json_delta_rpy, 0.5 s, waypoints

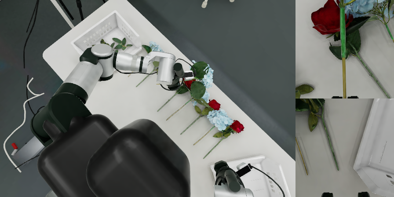R 281 -371 219, 33 -9 -94, -27 -96 0, 23. L 436 101 184, 24 -18 -95, -60 -80 0, 3. Camera 153 20 1056, 13 13 -98, 72 -69 0

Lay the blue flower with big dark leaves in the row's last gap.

{"right": {"position": {"x": -0.1, "y": 0.2, "z": 0.0}}, "left": {"position": {"x": -39.2, "y": 34.2, "z": -9.6}, "rotation": {"roll": 0.1, "pitch": -0.2, "yaw": 10.4}, "grip": 0.00}}
